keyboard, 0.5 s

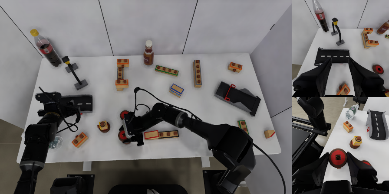R -93 767 185, -71 66 -24, -32 0 95, 51. L -324 670 290, -9 68 73, 99 2 10, 47. Camera 852, 0 90 43, 100 0 0

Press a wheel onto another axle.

R> a2 w1 x11
